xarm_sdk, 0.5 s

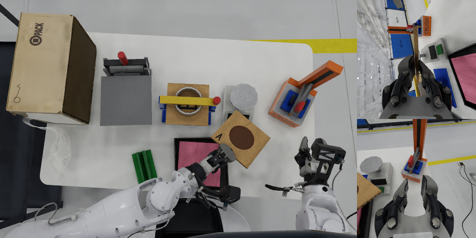R 356 -355 189, 91 -18 -38, -20 -98 -1, 31. L 332 -112 182, 48 -81 -33, -31 20 -93, 7. Camera 300 40 983, 17 0 -99, -3 -100 0
right.set_servo_cartesian([356.3, -355.1, 189.3, -178.8, -67.9, -12.7])
right.set_gripper_position(227)
left.set_servo_cartesian([332.4, -112.2, 181.6, -109.7, -8.9, -146.5])
left.set_gripper_position(54)

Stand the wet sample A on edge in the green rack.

right.set_servo_cartesian([356.3, -355.4, 189.2, -178.9, -67.9, -12.7])
right.set_gripper_position(234)
left.set_servo_cartesian([294.7, -53.9, 200.8, -126.2, -12.2, -154.8])
left.set_gripper_position(14)
